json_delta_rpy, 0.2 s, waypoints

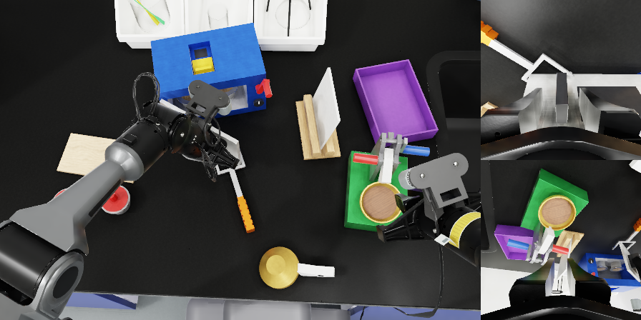R 232 -208 193, 58 22 -78, -36 93 0, 16. L 365 122 85, 30 -17 -94, 50 87 0, 42. Camera 0 3 845, 41 7 -91, 5 -100 -5

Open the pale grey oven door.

{"right": {"position": {"x": -0.8, "y": 0.1, "z": 0.8}, "rotation": {"roll": 0.0, "pitch": 0.3, "yaw": -0.5}, "grip": 0.19}, "left": {"rotation": {"roll": -0.2, "pitch": -0.3, "yaw": 0.4}, "grip": 0.04}}
